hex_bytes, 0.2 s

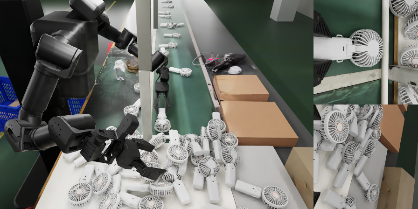R 16 622 558, 76 58 29, 35 1 -94, 108. L 27 789 1079, -1 72 -70, -100 -1 1, 38. Camera 804, 0 56 83, 100 0 0

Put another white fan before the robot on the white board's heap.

80080080080080080000091576B7598118027E3FFF
